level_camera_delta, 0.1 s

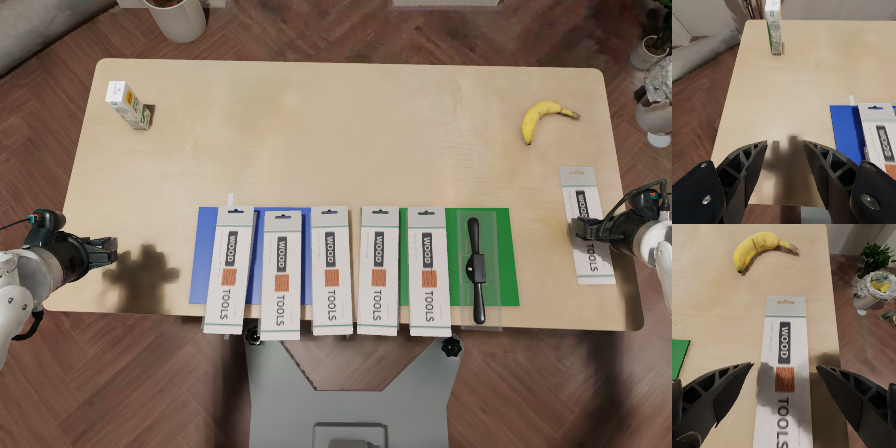R 507 811 247, -1 87 50, 100 0 2, 79. L -427 714 187, 1 86 50, 100 0 -1, 42. Camera 854, -1 96 29, 100 1 0

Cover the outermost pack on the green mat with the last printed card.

R500501501500500500501 L500500500500500500501
